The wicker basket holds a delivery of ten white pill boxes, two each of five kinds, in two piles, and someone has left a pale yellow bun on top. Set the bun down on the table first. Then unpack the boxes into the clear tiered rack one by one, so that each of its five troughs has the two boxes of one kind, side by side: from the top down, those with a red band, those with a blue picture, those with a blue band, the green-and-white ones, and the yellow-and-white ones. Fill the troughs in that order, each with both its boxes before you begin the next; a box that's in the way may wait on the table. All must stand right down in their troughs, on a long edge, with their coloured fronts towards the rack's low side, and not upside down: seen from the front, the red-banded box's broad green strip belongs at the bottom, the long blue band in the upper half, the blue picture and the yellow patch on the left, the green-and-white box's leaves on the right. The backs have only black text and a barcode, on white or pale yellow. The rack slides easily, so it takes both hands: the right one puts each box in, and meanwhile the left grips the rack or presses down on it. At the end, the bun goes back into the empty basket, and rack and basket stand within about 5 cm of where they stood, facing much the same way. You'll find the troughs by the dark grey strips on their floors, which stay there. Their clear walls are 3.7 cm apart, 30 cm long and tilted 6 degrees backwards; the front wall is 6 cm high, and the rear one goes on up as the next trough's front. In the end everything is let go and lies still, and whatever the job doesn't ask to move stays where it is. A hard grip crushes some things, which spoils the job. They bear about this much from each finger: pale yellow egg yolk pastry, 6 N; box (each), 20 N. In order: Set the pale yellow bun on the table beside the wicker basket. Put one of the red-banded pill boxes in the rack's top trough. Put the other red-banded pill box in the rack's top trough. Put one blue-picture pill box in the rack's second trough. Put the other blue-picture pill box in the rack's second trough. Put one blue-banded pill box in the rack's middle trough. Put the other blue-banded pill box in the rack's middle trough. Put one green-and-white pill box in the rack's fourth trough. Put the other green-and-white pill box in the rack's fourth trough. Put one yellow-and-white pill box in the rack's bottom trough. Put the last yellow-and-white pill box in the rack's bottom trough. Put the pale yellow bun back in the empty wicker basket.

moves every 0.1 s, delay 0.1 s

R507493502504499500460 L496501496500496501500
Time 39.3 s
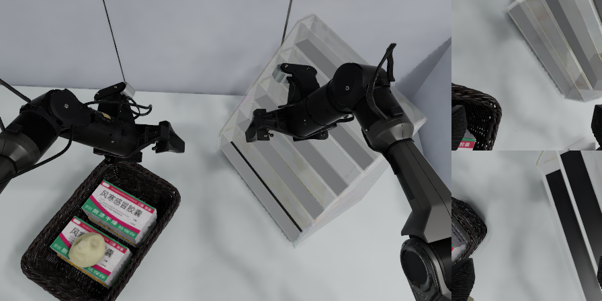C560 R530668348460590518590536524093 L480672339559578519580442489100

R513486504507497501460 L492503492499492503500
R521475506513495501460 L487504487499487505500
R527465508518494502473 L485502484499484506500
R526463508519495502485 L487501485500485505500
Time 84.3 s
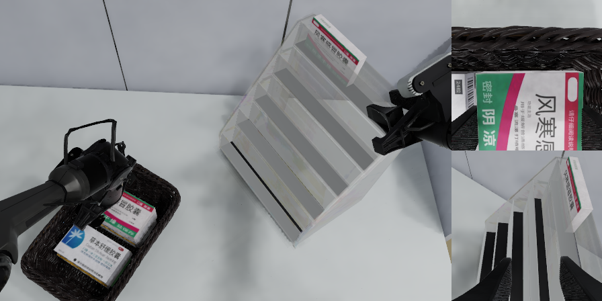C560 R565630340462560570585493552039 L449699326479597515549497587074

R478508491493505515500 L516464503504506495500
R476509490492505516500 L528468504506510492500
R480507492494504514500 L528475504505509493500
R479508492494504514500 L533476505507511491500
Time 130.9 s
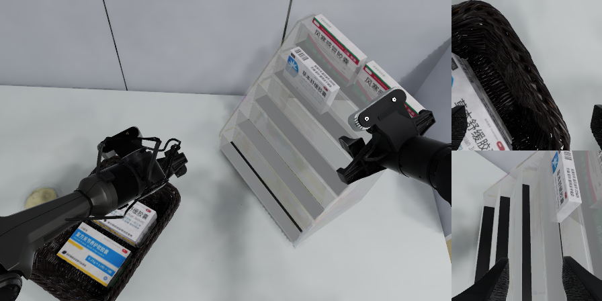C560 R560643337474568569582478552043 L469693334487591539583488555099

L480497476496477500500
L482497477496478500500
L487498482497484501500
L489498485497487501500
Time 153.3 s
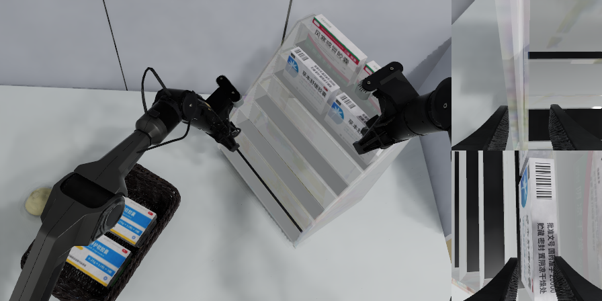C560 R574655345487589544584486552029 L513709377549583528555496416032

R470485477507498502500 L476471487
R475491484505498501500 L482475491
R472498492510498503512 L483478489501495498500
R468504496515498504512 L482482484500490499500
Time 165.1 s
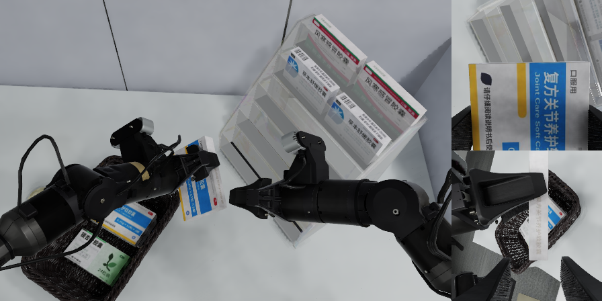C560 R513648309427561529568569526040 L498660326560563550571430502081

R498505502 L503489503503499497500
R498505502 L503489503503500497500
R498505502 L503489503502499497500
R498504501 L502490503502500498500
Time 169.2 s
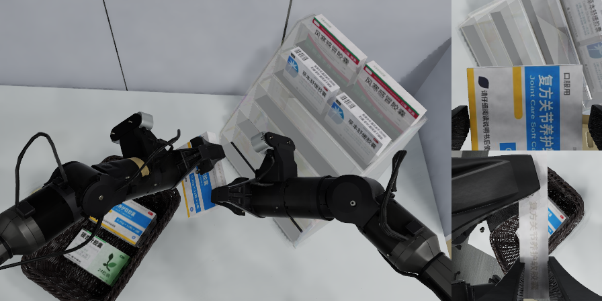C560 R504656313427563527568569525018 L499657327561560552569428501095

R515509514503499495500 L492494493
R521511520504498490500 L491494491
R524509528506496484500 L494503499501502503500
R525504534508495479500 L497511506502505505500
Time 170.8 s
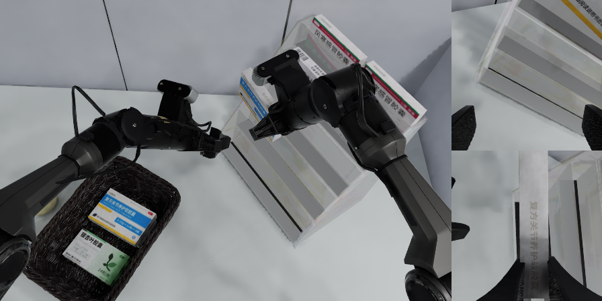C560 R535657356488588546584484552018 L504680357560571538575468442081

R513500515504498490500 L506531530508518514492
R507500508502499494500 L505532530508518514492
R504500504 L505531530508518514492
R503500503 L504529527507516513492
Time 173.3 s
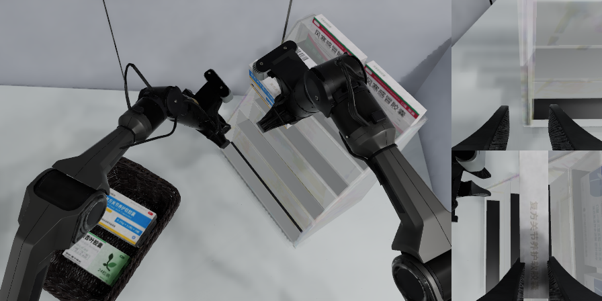C560 R537657359493587548582477553018 L510702377552579532555498416031

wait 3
R504501504 L503505501
R508502508 L506509503
R515505516 L510513506
R520506521 L512515508
R518505520500499501500 L510512507
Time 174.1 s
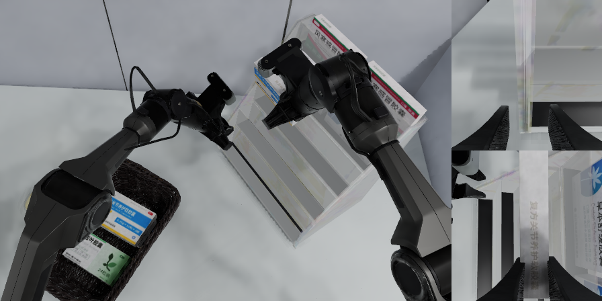C560 R543658364496588548581475553018 L513707378552579531555496417031

R513504517 L507510505
R506501511 L503505503500501501495
R501500506 L500501502500501500495
R498498503 L499499501500501501492
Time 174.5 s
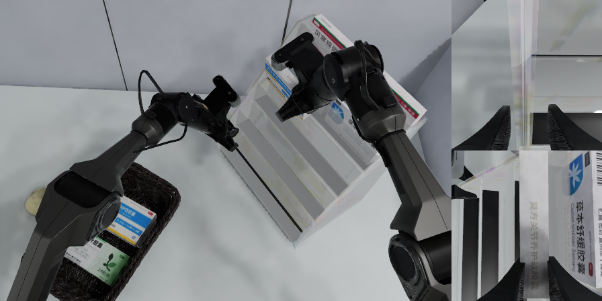C560 R546659366495588547581476554018 L515709379552579531555496417025

R497498502 L498498500501501501492
R497498502 L498498500501500501492
R497498502 L498499500501500501492
R498498502 L499498501501500500493
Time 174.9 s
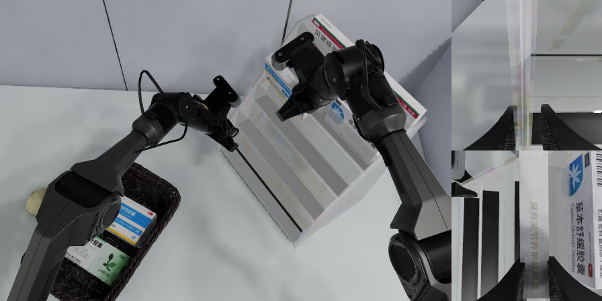C560 R546659366494588547581476554018 L515710379552580530555496417015

R498499502 L499496501501500500494
R499499502 L499496502501500500495
L500497501501500500495
L501497500500500499495
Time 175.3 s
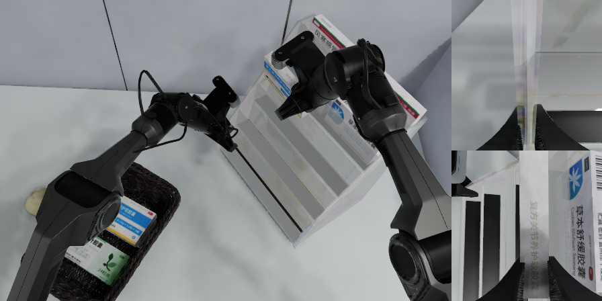C560 R545659367493587548581477554018 L514709379552580531555497417004

L502497499
L501497499
L501498499
R500504500 L501498499500501500506
R501509501498500500500 L501498499
R501518501496501499500 L501498499
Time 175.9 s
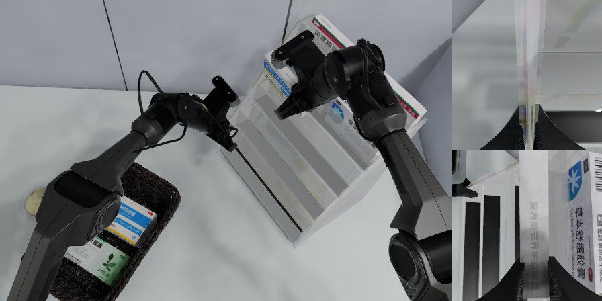C560 R545659368493587548581477553018 L514709379552580531555497417004

R502527501493501499500 L501498499
R502530501492501499500 L501498499
R502529500492501499500 L501498500
R502526499493501499500 L501498500
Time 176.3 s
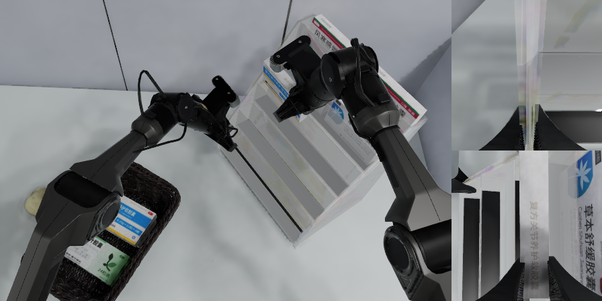C560 R546667369494590543582480554018 L514709379552580531555497417004

R502524499493501499500 L501498500
R502524498493501499500 L501498500
R502523498493501499500 L501498500
R502519498494501499500 L501498500
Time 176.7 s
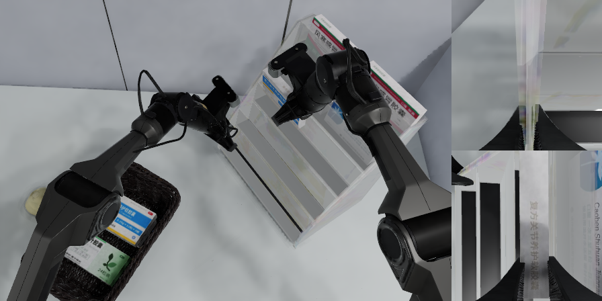C560 R546673369495592539582482554018 L514709379552580531555497417004

R502515497495501499500 L501498501
R502510497496501499500 L501498501
R502506496 L501498500
R502503496498500499509
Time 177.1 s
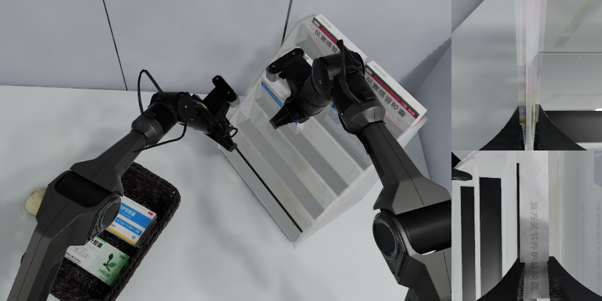C560 R546676370495593536582483554018 L514709379552580531555497417004

R503502496498500499509
R503502496498500499506
R502502496
R502502496
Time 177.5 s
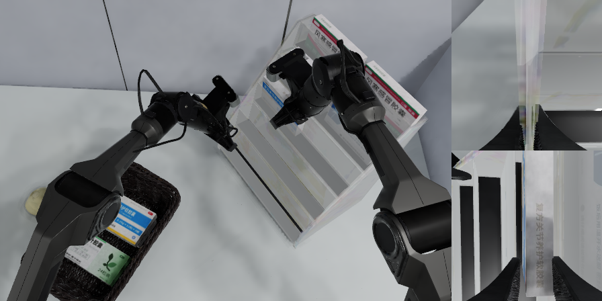C560 R546676369495593536582483554026 L514709379552580531555497417004

R501502496
R501502497 L501499500500500500528
R501501498 L501499500500500500528
L499502501499498499518
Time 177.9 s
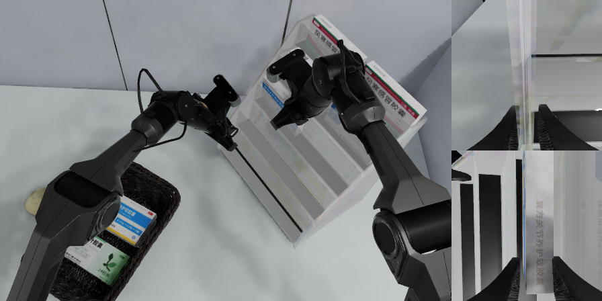C560 R546676369496594535582483554026 L516706379553579531553498415030

L495512502498497500500
L494515502497497501500
L494513503498497501500
L494511503
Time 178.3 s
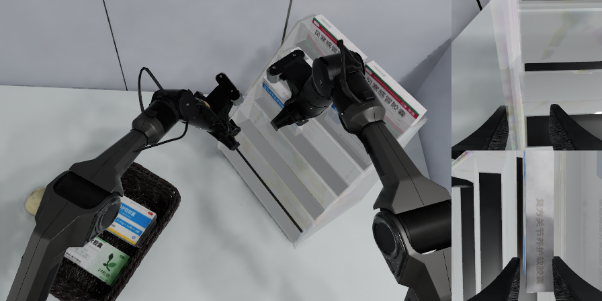C560 R546677369496594535582483555026 L516707378553579530554496416032

R499495499501500501500 L495506503
R498489498502500501500 L497503502
R497478496504500502500 L495498500
R495468493505499504500 L492493497
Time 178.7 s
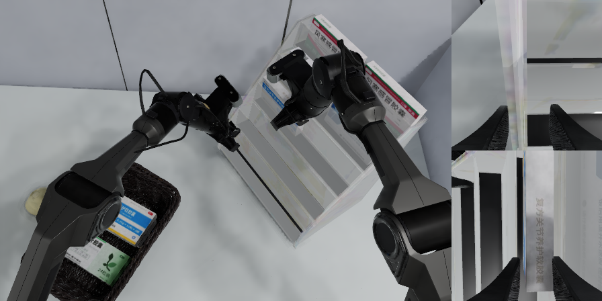C560 R547674368495593536582483554026 L515709378552580530555496416032

R488469485505499504500 L484485491
R480473478505499504500 L477474487
R483481468507499504500 L477472485501497499500
R489488461509499505500 L478474485501493499500
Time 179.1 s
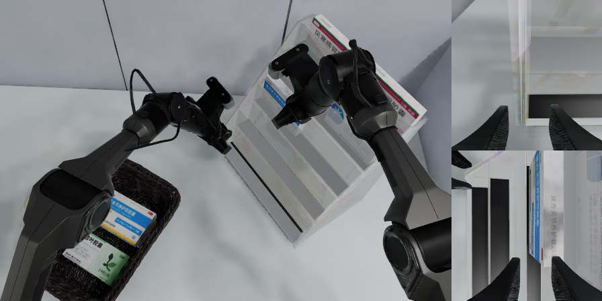C560 R543667359491592539582484555026 L507704374550581531557496418032

R496491468510499505500 L485481488500492499500
R504490471512499506515 L488486489499489499500
R508489470514499507515 L489488489499488499500
R511489466515498508508 L490488487498486499500
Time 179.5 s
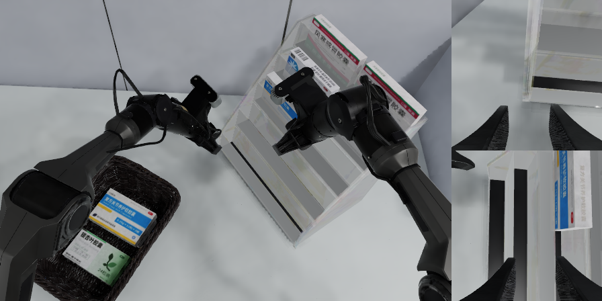C560 R545665347487587548582483555040 L501700370546581536567494426032

R507490478512498507500 L496490490499490499500
R508489478512498507500 L497490489499490499500
R510489474513498507500 L495490488499490499500
R513489466514498508500 L493489486499487499500
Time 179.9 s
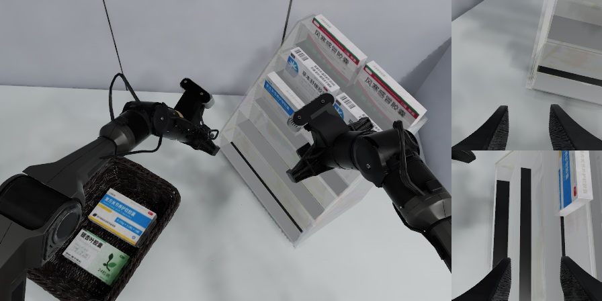C560 R549663337480580557582482555040 L498699367541582539576492436032

R509490476512499506500 L496490490500491499500
R508491480511499506500 L494488487499488500540
R508491479511499506500 L490487483498484500540
R506492485509499505500 L487485479497479499540
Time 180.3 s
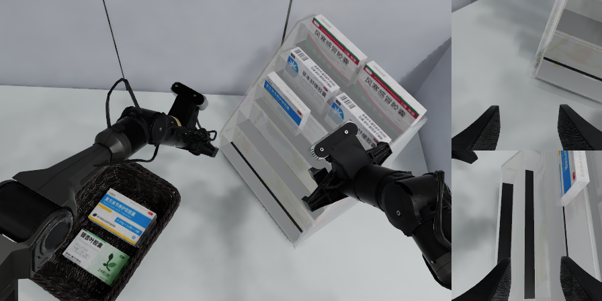C560 R552662329475574563582481554040 L495697363536583543584491447065

R502493494506500503500 L485485479497478499534
R500494502504500502500 L484485479497478499521
R500495503503501502500 L484486478496478499508
R500495503503501501500 L483490477495477500500
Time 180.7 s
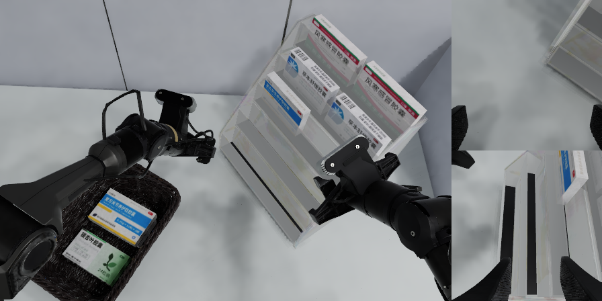C560 R553661327473571565582481554040 L489692357525584548595489471099

R499495503503501501500 L482494476495477501500
R499496503 L481498475495477501500
R499498502 L480501475495477501500
R500499500 L480502476495477501500
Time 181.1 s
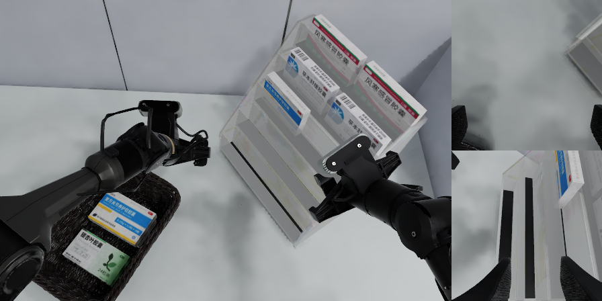C560 R553660328473569567583481553040 L483692350512587548599488497099

L480502476496477501500
L480502476496477501500
L480502476496476501500
L480502476495476501500
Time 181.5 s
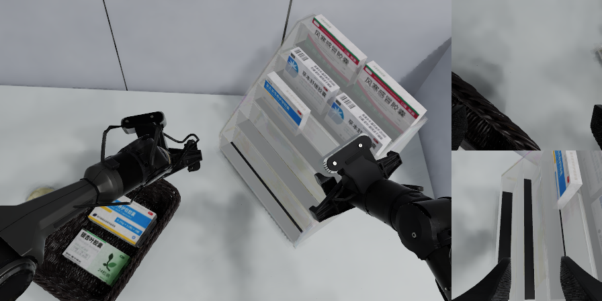C560 R553660328473569567583481553040 L477693343499589545596488524099

L479502475495477501500
L479502475495477501500
L478502475495477501500
L478502475495477502500
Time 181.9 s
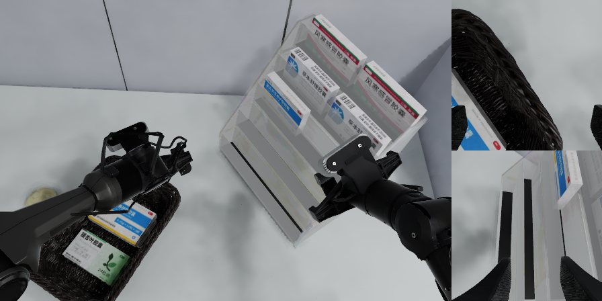C560 R553660328473569567583481553040 L471694337489591539586489549099

L479503474495477502500
L480503474495477502500
L481503474495478501500
L486502480496484501500
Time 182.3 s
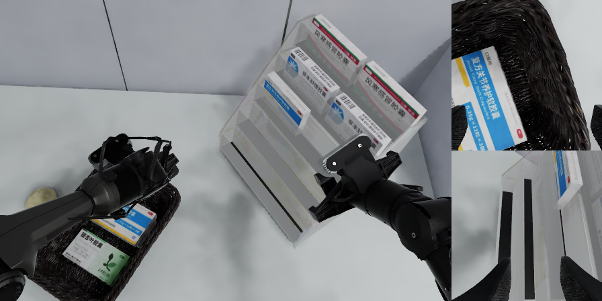C560 R553660328473569567583481553040 L464695330479593531571492570099

L488501482496486501500
L489501484496488501500
L488501484496489501500
L489501486497490501500
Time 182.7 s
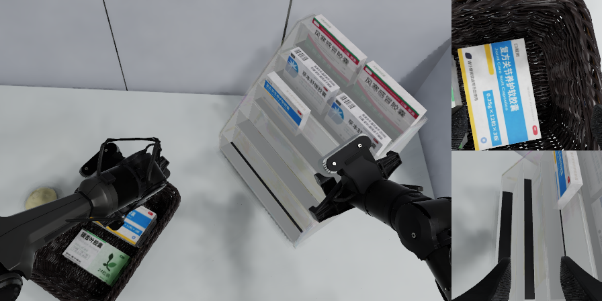C560 R553660328473569567583481553040 L462696326476594526561494579099

L490500488497491502500
L490500489497492502500
L490500488497492502500
L489500488497492501500
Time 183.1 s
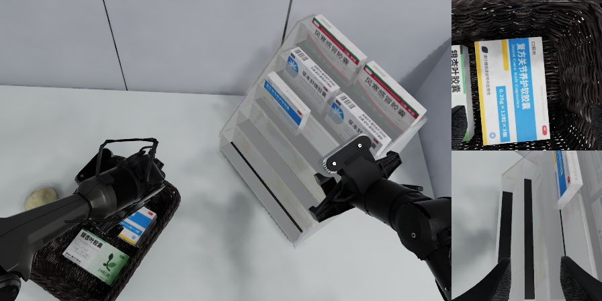C560 R553660328473569567583481553040 L460697323474594522554495584099

L491500490498494501500
L493499493498496501500
L495499495498498502500
L495498495
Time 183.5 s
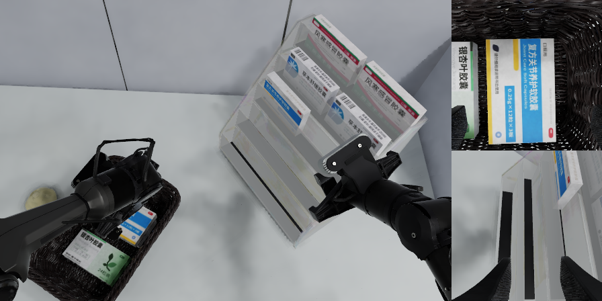C560 R553660328473569567583481553040 L459697322473594521551496586099

L496498495
L496498496
L497499497
L499499498
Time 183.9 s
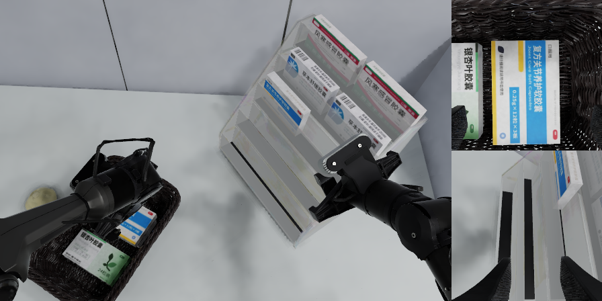C560 R553660328473569567583481553040 L458697321472594519550498587099

hold
hold
hold
hold
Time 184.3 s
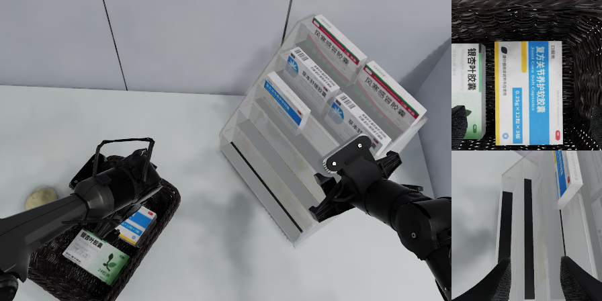C560 R553660328473569567583481553040 L458697321471594519550498587098

L496508503500500498495
L492517505500500496495
L487529508500500494500
L484536510499501493500
L486535510499502493500
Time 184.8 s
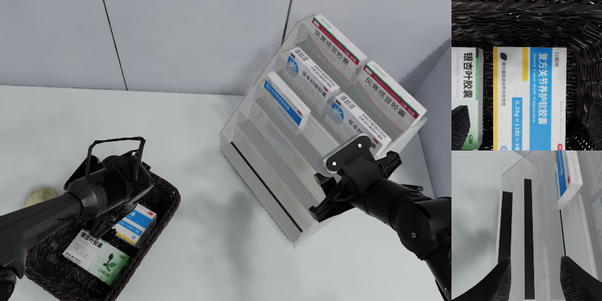C560 R553660328473569567583481553040 L453704323477596518548495588095

L490533508499502495500
L493531506499502497500
L496526505
L497521504
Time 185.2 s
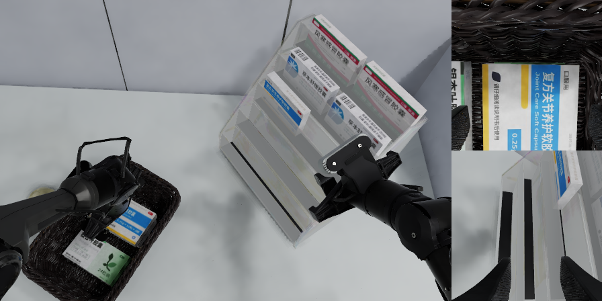C560 R553660328473569567583481553040 L451712325480597517547494588095

L499513502
L499509501
L499506501500502500495
L499505501500502500495
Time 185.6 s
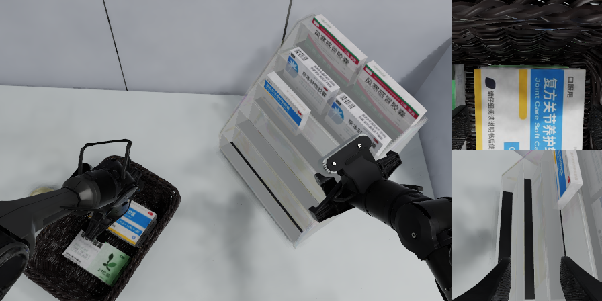C560 R553660328473569567583481553040 L451714325481597517548494588093

L499505500500502500492
L499505500500501500492
L499504500500501500492
L499503500500501500492
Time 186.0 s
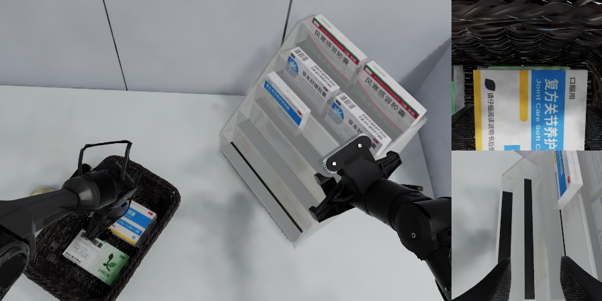C560 R553660328473569567583481553040 L450715325481597517548494587082

L500501500500501500494
hold
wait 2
L501493499
L502486499
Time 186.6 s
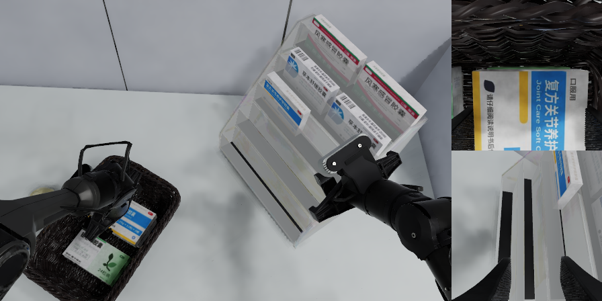C560 R553660328473569567583481553040 L450715325481597518549494587079

L501472499
L501459500
L501453501
L503452500501499499500
